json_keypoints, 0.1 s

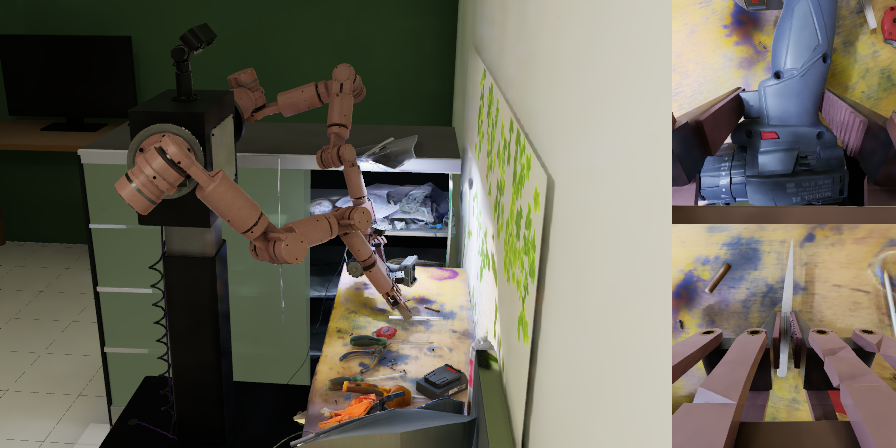R 508 -5 41, 52 18 -84, 10 -98 -16, 8. L 423 153 97, 27 -15 -95, -39 -92 3, 63. Camera 508 -1776 931, -10 93 -34, 99 10 0
{"right": {"points": [445.9, -26.6, 141.4, 506.6, 9.1, 43.3, 509.2, -18.7, 38.9]}, "left": {"points": [390.9, 171.0, 210.9, 407.1, 114.9, 98.3, 439.5, 190.8, 95.4]}}

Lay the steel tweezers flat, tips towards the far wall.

{"right": {"points": [463.4, -25.5, 134.3, 524.6, 8.5, 36.4, 526.4, -11.1, 32.7]}, "left": {"points": [390.7, 171.0, 210.8, 411.2, 125.2, 97.6, 434.8, 180.7, 95.6]}}
